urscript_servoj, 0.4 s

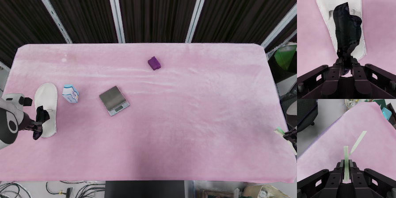R joints 2 9 -40 -137 10 143 37, 399 -556 130, 0 0 -100, -81 59 0, 9. L joints 34 7 -3 -149 0 155 -19, 372 476 70, -1 -1 -100, 10 -100 1, 13. Camera 220 -14 861, 38 2 -93, 7 -100 0
servoj([0.0403, 0.1645, -0.6915, -2.3845, 0.1690, 2.5038, 0.6476]) # right
rq_move(229) # right
servoj([0.5923, 0.1188, -0.0479, -2.6051, 0.0020, 2.7122, -0.3358]) # left
rq_move(217) # left

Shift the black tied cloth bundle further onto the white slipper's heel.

rq_move(255) # right
servoj([0.5893, 0.1930, -0.0432, -2.5979, 0.0161, 2.7875, -0.3396]) # left
rq_move(241) # left
